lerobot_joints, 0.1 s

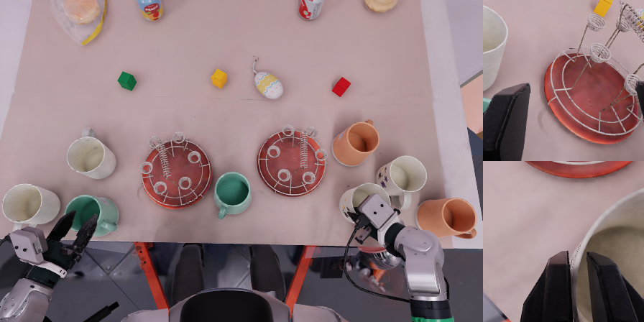R joints 44 -79 -50 -20 49 34 56, 208 -281 110, 48 42 -78, 68 -73 2, 9. L joints 33 51 80 -27 -93 69 -23, 199 291 200, 89 -32 -33, -18 -91 38, 54. Camera 137 -5 853, 26 -3 -97, -2 -100 2
{"right_j1.pos": 44.5, "right_j2.pos": -78.7, "right_j3.pos": -49.9, "right_j4.pos": -19.8, "right_j5.pos": 49.4, "right_j6.pos": 33.8, "right_j7.pos": 55.6, "right_grip.pos": 11, "left_j1.pos": 33.2, "left_j2.pos": 50.7, "left_j3.pos": 79.7, "left_j4.pos": -26.8, "left_j5.pos": -92.7, "left_j6.pos": 68.5, "left_j7.pos": -23.3, "left_grip.pos": 65}

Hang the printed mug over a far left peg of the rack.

{"right_j1.pos": 42.3, "right_j2.pos": -76.6, "right_j3.pos": -54.2, "right_j4.pos": -20.0, "right_j5.pos": 51.6, "right_j6.pos": 33.9, "right_j7.pos": 55.9, "right_grip.pos": 0, "left_j1.pos": 31.9, "left_j2.pos": 50.5, "left_j3.pos": 77.9, "left_j4.pos": -26.3, "left_j5.pos": -91.8, "left_j6.pos": 67.6, "left_j7.pos": -25.2, "left_grip.pos": 65}
